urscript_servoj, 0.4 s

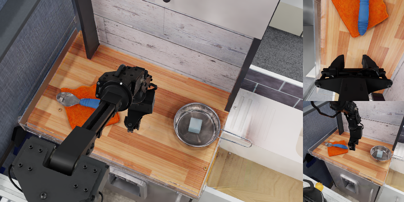R joints 5 8 28 -3 53 83, 286 23 69, 0 0 -100, 97 23 0, 40. Camera 15 -139 857, 36 17 -92, 42 -91 0
servoj([0.0862, 0.1481, 0.4872, -0.0447, 0.9236, 1.4493])
rq_move(54)

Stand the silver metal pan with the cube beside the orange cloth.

servoj([-0.1465, 0.1515, 0.4731, -0.0361, 0.9250, 1.2315])
